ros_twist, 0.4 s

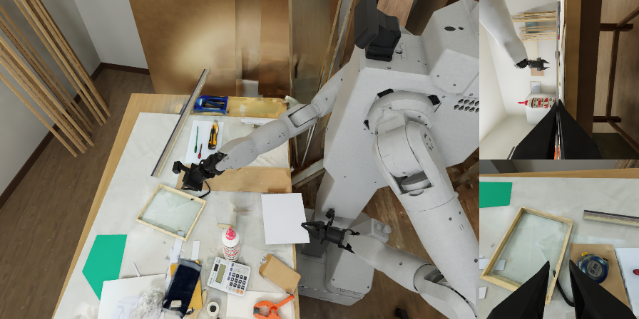R 653 163 101, 65 10 -75, 13 -99 -1, 33. L 146 193 14, 99 -16 0, -1 -1 -100, 3. Camera 293 750 1195, 12 -57 -82, -98 -22 0

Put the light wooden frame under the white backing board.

right_twist: {linear: {x: 0.000, y: 0.000, z: 0.000}, angular: {x: 0.00, y: 0.00, z: 0.00}}
right_gripper: {position: 0.032}
left_twist: {linear: {x: -0.013, y: 0.022, z: 0.125}, angular: {x: -0.03, y: 0.14, z: -0.07}}
left_gripper: {position: 0.000}
